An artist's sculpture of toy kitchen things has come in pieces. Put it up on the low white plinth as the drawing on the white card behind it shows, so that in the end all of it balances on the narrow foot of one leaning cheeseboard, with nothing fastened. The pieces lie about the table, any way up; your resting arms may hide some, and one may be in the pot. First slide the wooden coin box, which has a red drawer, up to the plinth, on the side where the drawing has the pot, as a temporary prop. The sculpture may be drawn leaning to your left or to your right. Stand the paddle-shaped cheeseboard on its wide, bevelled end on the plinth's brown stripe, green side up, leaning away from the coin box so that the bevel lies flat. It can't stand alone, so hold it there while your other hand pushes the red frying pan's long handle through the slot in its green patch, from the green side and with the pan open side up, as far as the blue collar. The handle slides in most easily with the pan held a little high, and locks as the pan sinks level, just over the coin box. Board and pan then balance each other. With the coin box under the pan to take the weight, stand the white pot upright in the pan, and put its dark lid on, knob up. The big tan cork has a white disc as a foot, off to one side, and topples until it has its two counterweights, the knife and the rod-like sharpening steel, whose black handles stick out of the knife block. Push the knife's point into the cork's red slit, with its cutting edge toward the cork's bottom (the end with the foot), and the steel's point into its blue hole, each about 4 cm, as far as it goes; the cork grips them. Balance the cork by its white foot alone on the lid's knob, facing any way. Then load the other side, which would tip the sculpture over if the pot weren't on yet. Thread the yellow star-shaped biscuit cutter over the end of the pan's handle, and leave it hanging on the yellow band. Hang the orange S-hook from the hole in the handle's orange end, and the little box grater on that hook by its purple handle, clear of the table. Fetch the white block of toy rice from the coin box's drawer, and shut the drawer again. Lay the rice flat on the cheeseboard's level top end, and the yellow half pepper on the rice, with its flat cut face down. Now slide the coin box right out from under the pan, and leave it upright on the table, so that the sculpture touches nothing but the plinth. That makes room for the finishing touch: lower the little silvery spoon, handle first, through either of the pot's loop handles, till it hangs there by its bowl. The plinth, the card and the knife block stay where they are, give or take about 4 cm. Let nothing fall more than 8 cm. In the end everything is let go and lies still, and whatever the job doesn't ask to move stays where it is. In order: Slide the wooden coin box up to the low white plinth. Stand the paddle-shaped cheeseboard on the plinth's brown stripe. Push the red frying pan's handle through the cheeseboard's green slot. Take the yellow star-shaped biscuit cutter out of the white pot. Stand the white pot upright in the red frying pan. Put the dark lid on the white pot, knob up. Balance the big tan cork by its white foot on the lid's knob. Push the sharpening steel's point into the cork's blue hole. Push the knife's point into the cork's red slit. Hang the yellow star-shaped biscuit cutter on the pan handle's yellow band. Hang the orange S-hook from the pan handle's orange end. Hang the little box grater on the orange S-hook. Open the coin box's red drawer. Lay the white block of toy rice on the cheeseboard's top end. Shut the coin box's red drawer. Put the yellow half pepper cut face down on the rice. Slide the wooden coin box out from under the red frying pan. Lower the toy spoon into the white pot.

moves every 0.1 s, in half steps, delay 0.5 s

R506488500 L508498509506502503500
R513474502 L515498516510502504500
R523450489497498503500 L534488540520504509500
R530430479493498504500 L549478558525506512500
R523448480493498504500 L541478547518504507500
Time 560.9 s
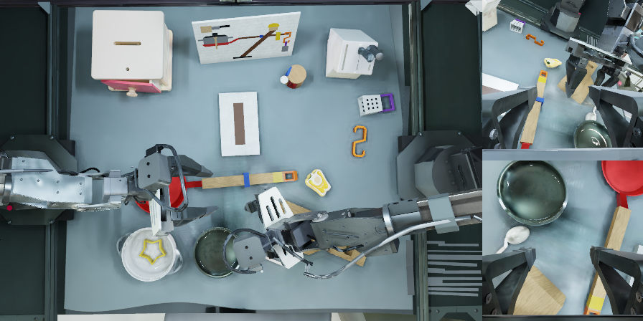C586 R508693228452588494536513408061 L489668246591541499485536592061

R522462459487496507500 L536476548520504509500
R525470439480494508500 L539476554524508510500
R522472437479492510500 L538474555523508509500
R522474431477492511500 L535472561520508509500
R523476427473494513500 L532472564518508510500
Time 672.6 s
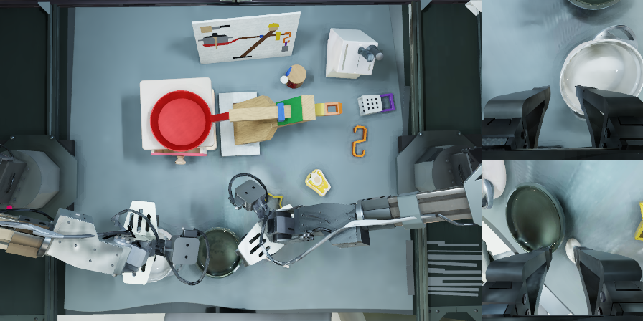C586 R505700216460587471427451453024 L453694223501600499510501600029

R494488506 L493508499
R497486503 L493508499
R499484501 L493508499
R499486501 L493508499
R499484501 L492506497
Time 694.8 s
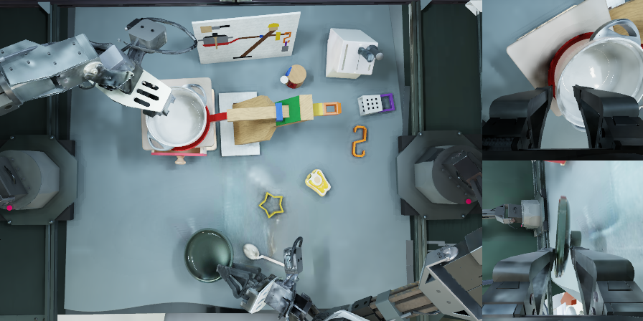C586 R491690208419535547460409498016 L459674286520597490412522541023

R503478517540486492490 L511456486493486501524
R504476513540486492490 L529472472486476503514
R503476514540486492490 L541486456479472504500
R504478513540488492490 L550494448476470504500
R504478513540488492490 L551496447475470505500
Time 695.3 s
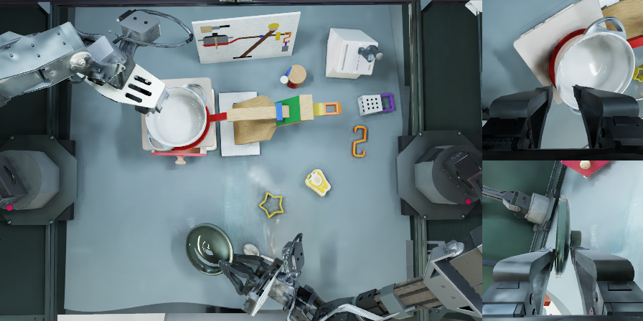C586 R492687212416527547454418465016 L459663286520597489410523538040

R503478511540488492490 L550496445474470508500
R504478513540488492490 L549496444473470510500
R506478511540488492490 L546496441474470511500
R507478510540488492490 L544494442474470511500
R506480511541488493490 L543494441474470514500
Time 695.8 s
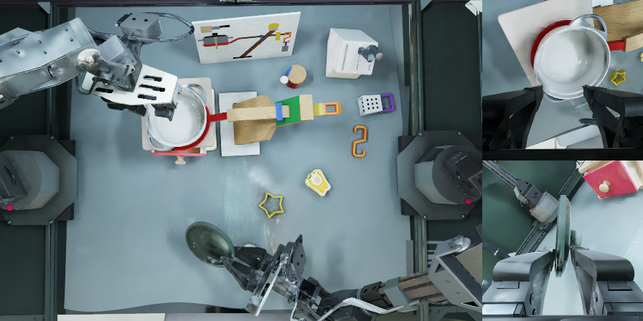C586 R493685215413520545453436439016 L466661279521596480404524514047

R506478509541488493490 L543494441473470515500
R506480509541490493490 L541496440474472517500
R507480507541490493490 L539496437474472517500
R507480510540492495490 L537494435474474520500
R508480509540492495490 L536494434476474521500
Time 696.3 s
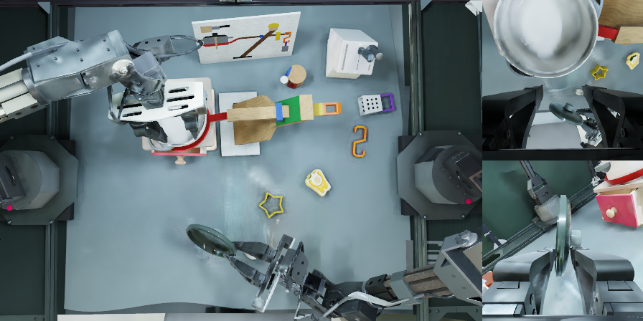C586 R494682217410514542456463418016 L476660268519592467403515483047

R507480507540490495490 L533494434474474522500
R508482506540490495490 L532492432477474522500
R508482506540492495490 L529492432477476525500
R508482506540492495490 L527494431477476525500
R510484504540492495490 L526494432476478527500
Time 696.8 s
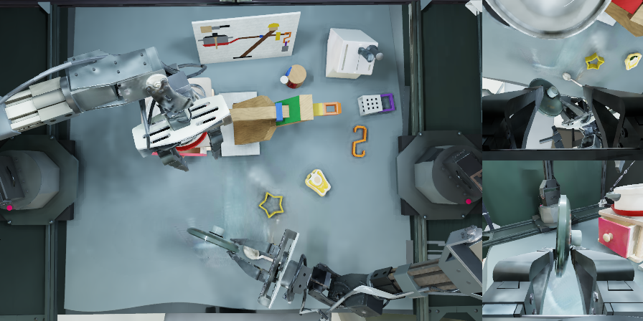C586 R496679219408507538462495408016 L485660256516587454409495458047

R510482504540492495490 L523492429477478528500
R511482503540492495490 L522492431479478530500
R510484504535494496490 L519492434481480527500
R507488501524496499490 L512492449486488520500
R507488501524496499490 L509492458487490515500
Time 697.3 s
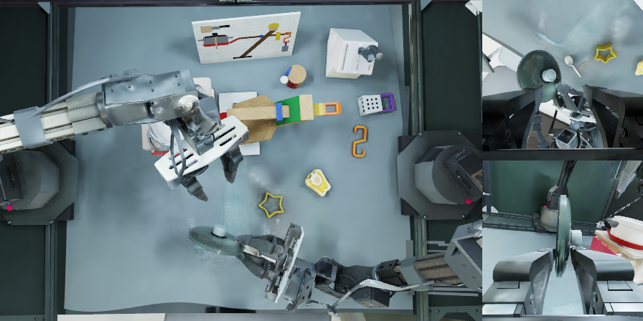C586 R498676221405501531471531410016 L493660243511581442426468441047

R510488501527494499490 L506492463490490515500
R508488503524496499490 L505492465491494514500
R508488503527496499490 L502494470493498510500
R511488500534494497490 L500492477494498506500
R513488502538492499490 L499492484
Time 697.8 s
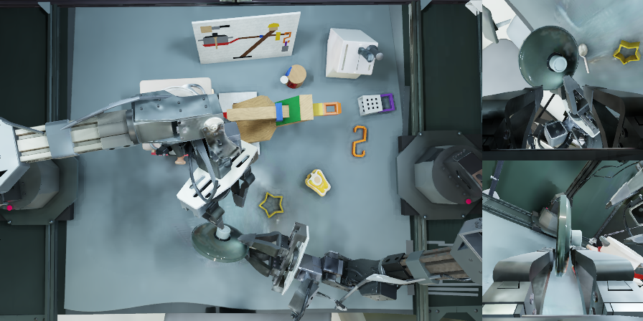C586 R500674221404498526477553419016 L496660233506576435440450437047

R513486502540492500490 L496492487
R513488502535494499490 L496492487
R511488500533496499490 L496492487
R508492500523496500490 L496492487
R506492500513498502490 L496492487
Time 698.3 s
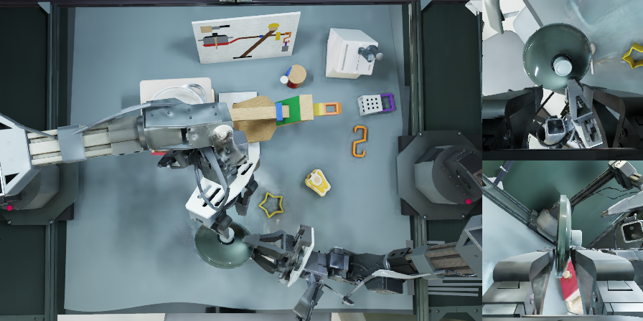C586 R502672221402494519483576437016 L498660230504574432447444436047

R503496503 L496492487
L496492487
L496492487
L496494487
L496492487
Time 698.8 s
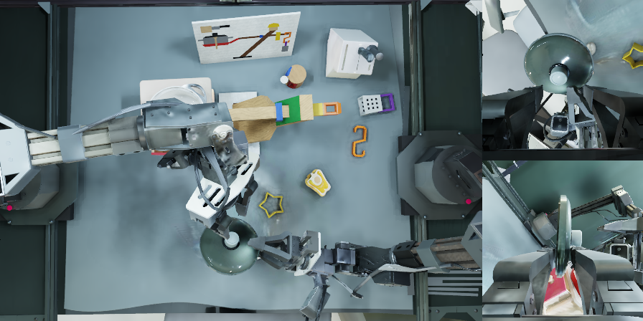C586 R504671221401492514486587453016 L498659230504574432447444436047

L496492487
L496492487
L496492487
L496492487
L496492487
L496492487
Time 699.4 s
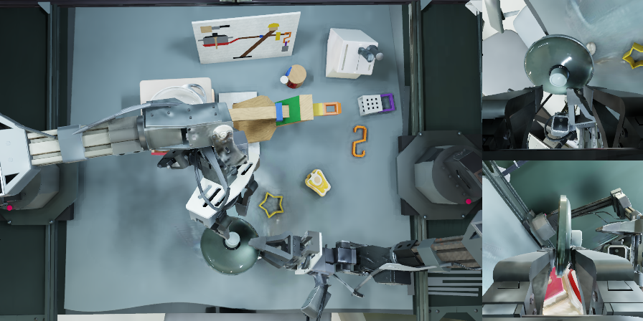C586 R504670221401491514485587454016 L498659230504574432447444436047

L496492487
L496492487
L494496483
L493502479500502500500
L493510476
L493518476501502499500
L493520476503500497500
L493518479
L492510483
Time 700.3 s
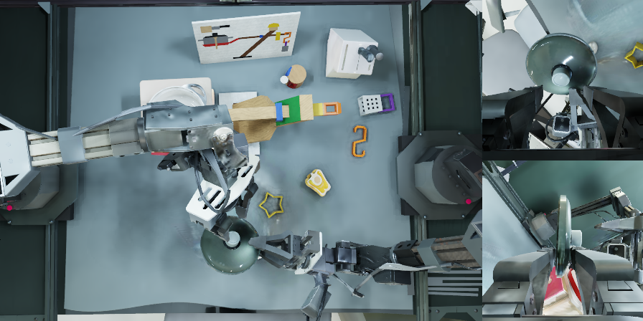C586 R504670221401491514485587453016 L498659228504573432447444437047

L492508486
L493506487503502497500
L493506487
L493506487
L493500490
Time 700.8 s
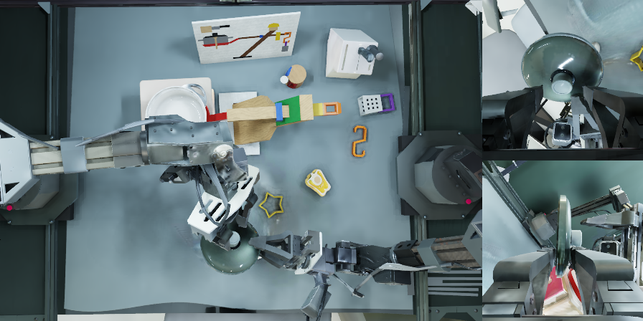C586 R504670221401491514485587453016 L498664224505574433447445436047

L492500494
L494498497
L497500500
L496500499
L496498499
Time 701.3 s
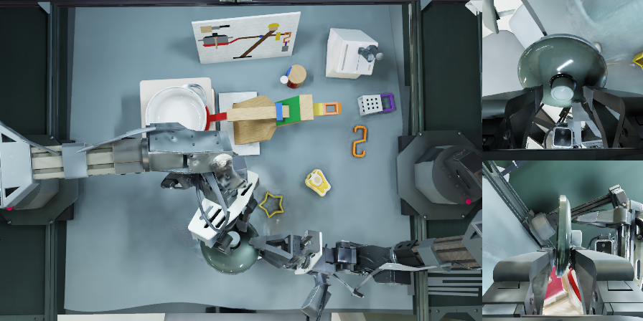C586 R504670221401491514485587453016 L498666222505575434446446435047

L493500499
L494500500
L496498499
L496498499
L493500499
L496500499
L496500499
L493500499
L496500499
L496498499
L494500500
L494498500
L494498500
L496498499
L493500499
L493500499
L493500499
L496500499
L496500499
L493500499
L496500499
L496500499
L496498499
L496500499
L496500499
L496498499501500499460
L496500499500500500460
L494498497500500500466
L496498499500500500475
L496498499500500500475
L496498499500500500475
L494498497
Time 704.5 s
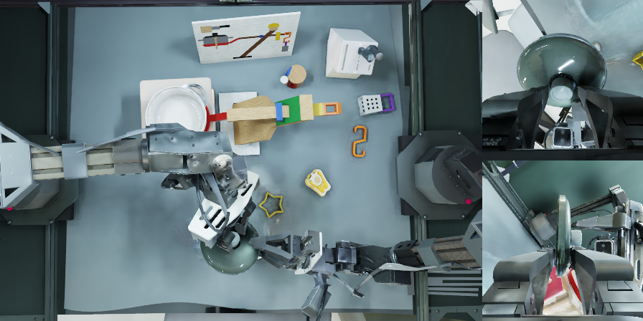C586 R505670221401491514485587453016 L498666222506575434446447435025

L496498499
L494498500
L496498499
L496498499
L496498499
L496498499
hold
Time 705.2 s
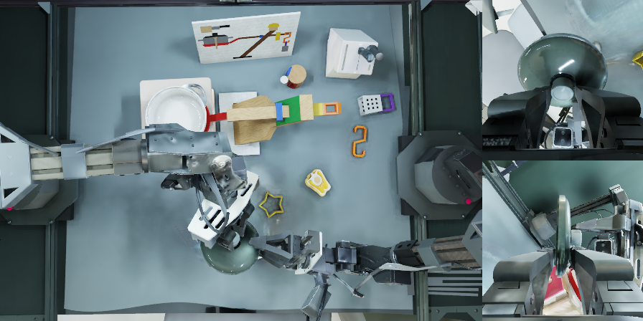C586 R505670221401491514485587453016 L498666222506575434446447435025

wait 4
R500502500500500500522
R500502500500500500522
R500500500500500500518
L506500503
L506500503
L504500501
L506500503
L504500501
L506500503
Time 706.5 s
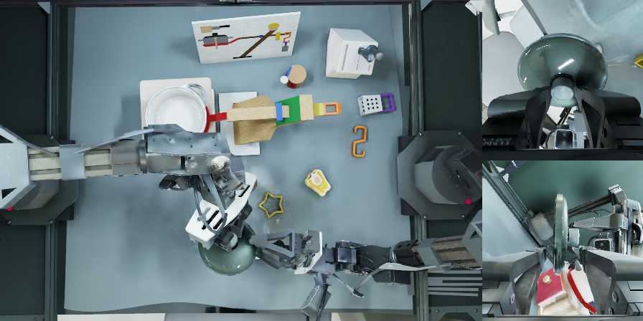C586 R504670221401491514485587453037 L497666222505575434446446435025

L504500501
hold
L504498501
L503500503
hold
L504498501
hold
L503498503
hold
R510502499
R518504496 L504498501
R540502495 L503500503
R557502489
R562478486501502501524 L498490516504502496490
R561458488501504504524 L496484530509502494490
R554440492503504506513 L490472552516502493490
R545432495504506504500 L488464571520502489490
R537428497503506503500 L489458578521502487490
R538430499500506503500 L487458578523502489490
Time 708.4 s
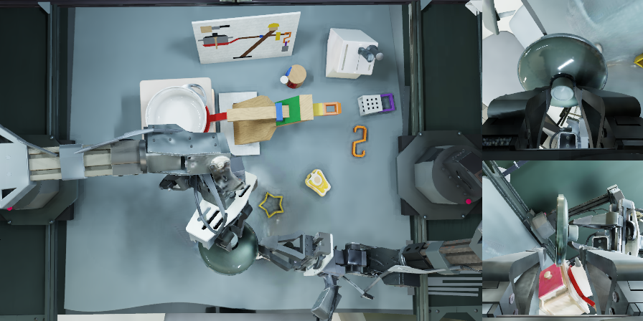C586 R513668219402490515484587453054 L497666222505576435445447435025

R538432499 L484460580524500490490
R540434500500504500500 L481458580524500490490
R527456499 L490468558517500492490
R530458502497500497500 L487474561517500492490
R537448503497500494500 L483480568521500493490
